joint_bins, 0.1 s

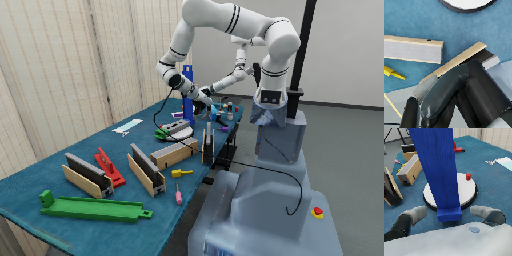R joints 55 -71 -9 -107 -32 65 27, 425 -202 138, 23 87 -44, 94 -32 -14, 66, tips -4 83 135, -13 139 153, -15 87 76, -34 79 72, -51 80 66. L joints -74 -62 11 -84 144 60 -7, 284 105 158, -1 5 -100, -34 -94 -4, 32, tips 3 91 125, 21 121 150, 21 87 84, 37 78 73, 54 80 67. Camera 1 906 486, 34 -85 -40, -93 -37 -1

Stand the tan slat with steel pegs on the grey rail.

128 128 128 128 128 128 128 170 128 128 128 128 128 128 128 128 128 128 128 128 128 128 128 124 126 131 133 137 136 129 66 128 128 128 128 128 128 128 128 128 128 128 128 128 128 128
